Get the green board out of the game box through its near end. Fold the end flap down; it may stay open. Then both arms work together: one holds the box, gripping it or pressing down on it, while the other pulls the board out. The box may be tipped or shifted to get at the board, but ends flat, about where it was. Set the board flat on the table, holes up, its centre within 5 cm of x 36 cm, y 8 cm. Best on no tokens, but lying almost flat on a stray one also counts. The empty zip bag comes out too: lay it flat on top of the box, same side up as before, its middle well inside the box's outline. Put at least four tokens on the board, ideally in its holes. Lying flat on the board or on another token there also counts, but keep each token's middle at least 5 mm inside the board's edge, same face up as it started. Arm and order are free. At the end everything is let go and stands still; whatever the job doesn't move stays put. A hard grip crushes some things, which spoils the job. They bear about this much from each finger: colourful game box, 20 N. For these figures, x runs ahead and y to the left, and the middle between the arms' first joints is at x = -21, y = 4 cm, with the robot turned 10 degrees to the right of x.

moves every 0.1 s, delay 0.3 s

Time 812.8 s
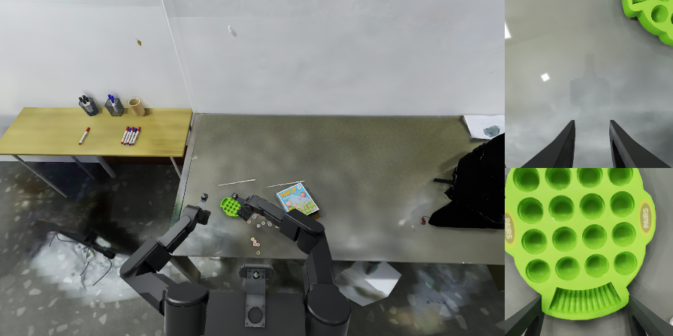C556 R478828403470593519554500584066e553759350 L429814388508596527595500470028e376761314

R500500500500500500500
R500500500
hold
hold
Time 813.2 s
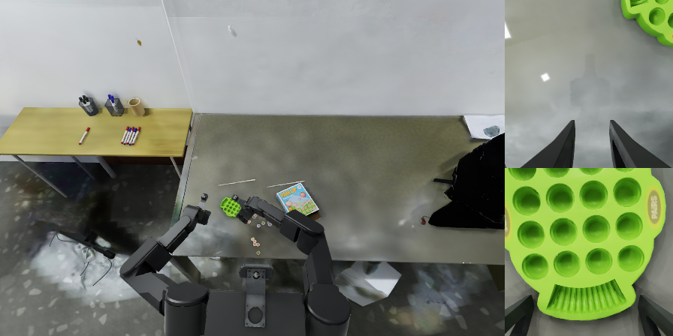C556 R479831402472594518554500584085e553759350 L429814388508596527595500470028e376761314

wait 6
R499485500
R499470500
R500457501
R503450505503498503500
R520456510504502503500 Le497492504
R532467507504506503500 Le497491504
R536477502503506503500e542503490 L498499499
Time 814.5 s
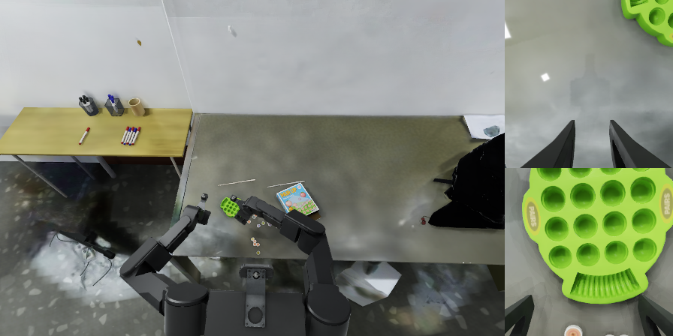C556 R478827398474595515555502584085e554759350 L429814388508596527595500470028e376761314

R535482499503505503500e540505487
R533486497503506503500
R536487497503505502500
R539485500503506502500
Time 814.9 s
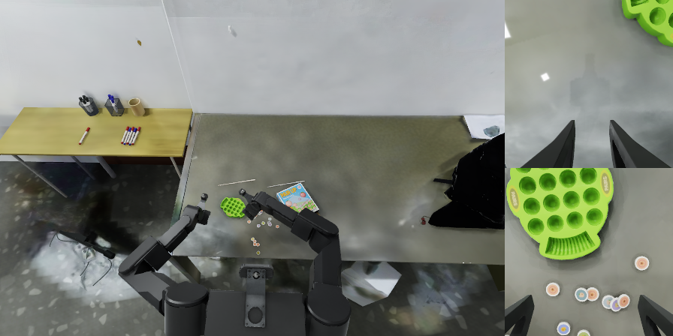C556 R490816400474594520561500579085e568757348 L429814388508596527595500470028e376760315

R539485500503506502500 Le497492504
R537486499503506502500 Le497491505
R537486498503506502500 L513499502500502501500
R537485498503506502500 L529500503500502500500
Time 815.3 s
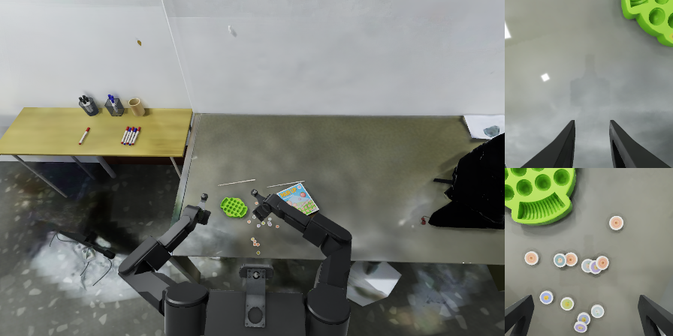C556 R504815398475594524569500573085e580759342 L429814388509596527596500471028e376759316

R538485499503506502500 L541501503500504499500
R538485499503506502500 L547502503500506498500
R538485498503507502500e530499478 L542501503500505499500
R537486498503507502500e528499477 L539501503500504499500
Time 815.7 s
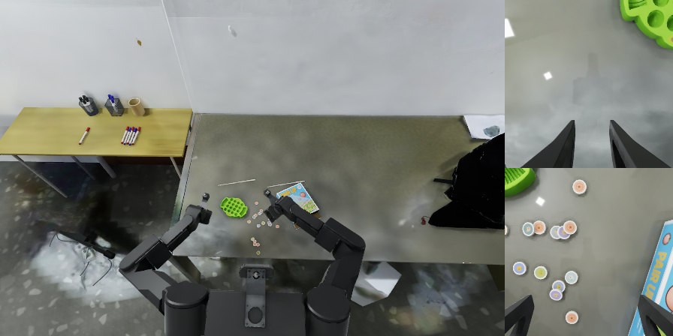C556 R518813396477593527575500566085e591759335 L433814388507596527595502470028e377759319

R537486498503506502500 L540501504501504499500
R539485499504506501500 L540502503500504499500e521500524
R539483500504507501500 L539502503500504499500e521498525
R538485498503507502500 L538501504500504500500
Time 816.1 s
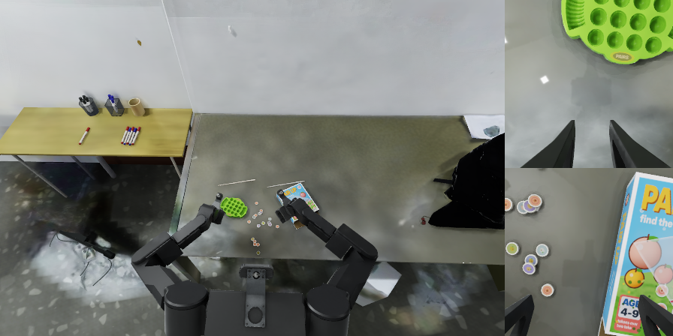C556 R531812395477593530581501559085e600759328 L446814388509596526594501466028e384763324

R537486498503506502500 L538503504500503500500
R538486499503506501500 L537505503499503500500
R538485499503507501500 L535504504499503500500
R538484499503507501500 L534504506e526495523
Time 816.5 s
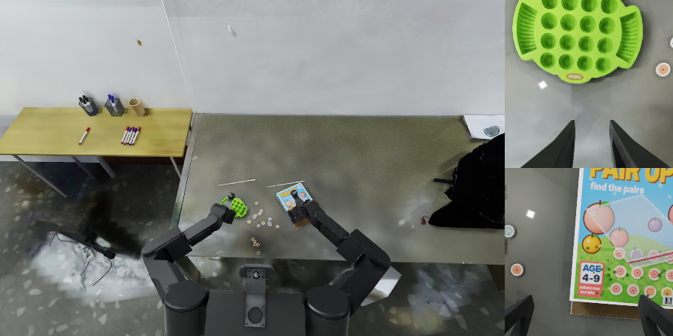C556 R547810393480592534587500550085e609756320 L462814389511596526592500460028e393763333

R538485498503506501500e519492476 L534504506500502501500e527493523
R524487500503503501500e512496484 L531510504500504501500
R509489501 L526517504
R500489503 L516519502
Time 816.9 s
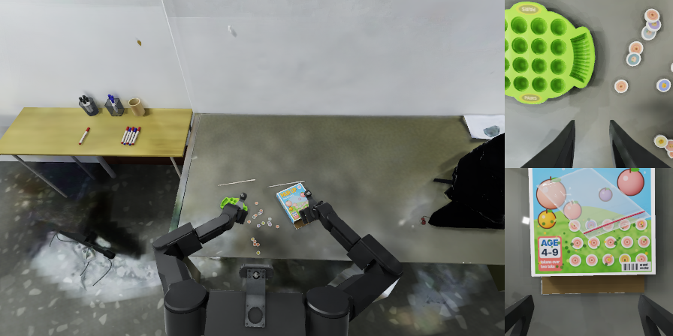C556 R560809391482591537591501542085e616753313 L474814389513596526591499458028e402765338

R500489503 L508521500
R499489503 L501523498e506501502
R500490502 L498525497497500502500e504501501
R501494501 L498521497497500502500
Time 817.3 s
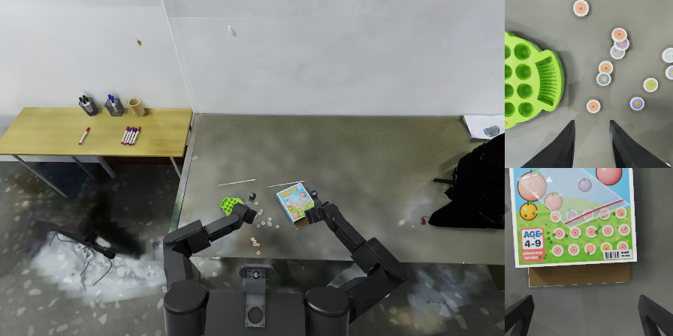C556 R566808391483591538592501539085e618753309 L485816390514596526589499455028e411765343

R502496501 L498515501
R501497501 L501514498
R500497501 L502513497
R500498501 L501513498
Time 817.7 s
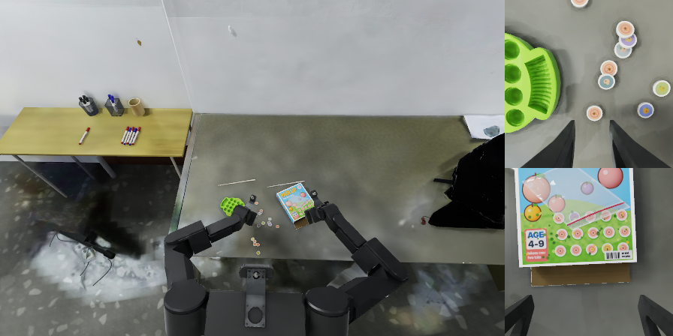C556 R565807390483591538592501539085e618752309 L485823390513596526589500455028e412766343

R500498501 L501513499
L501513498
L502510498
L502508498
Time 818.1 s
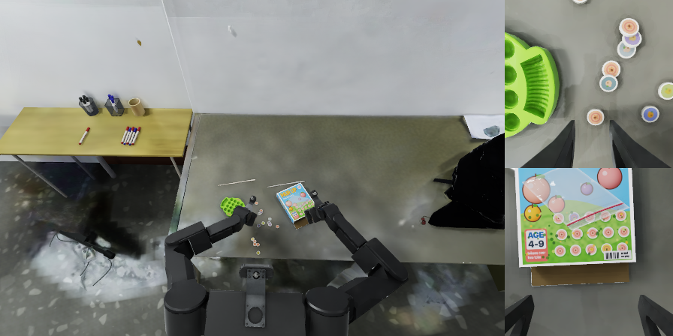C556 R565806390483591539592501540085e619752309 L485825391513596526589500455028e412767342

L502507498
L502507498
L501507498
L501505497
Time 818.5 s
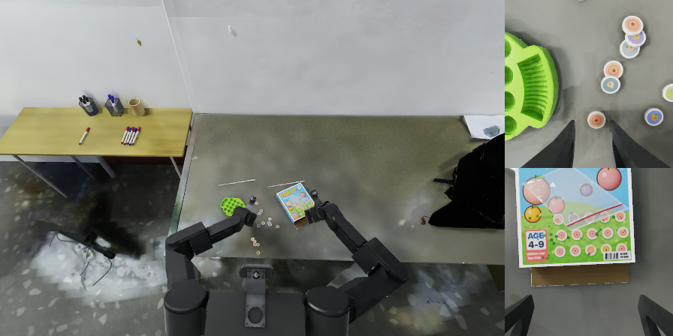C556 R565806391483590539592501540085e619752309 L485826391513596526589500455028e413768342

L501504497
L501502498
hold
hold
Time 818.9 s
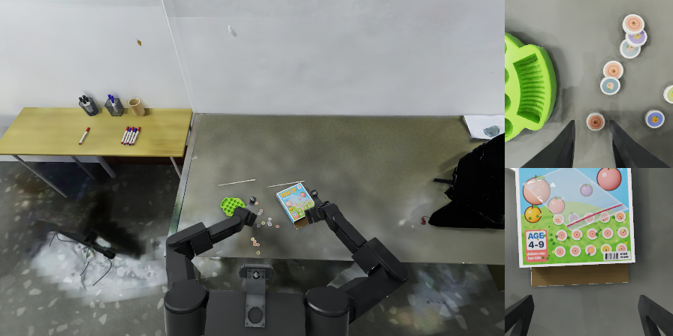C556 R565806391483590539592501540085e619752309 L485827391513596525589500455028e413768342

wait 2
L501503501
L501506501
L501506501
L501506500
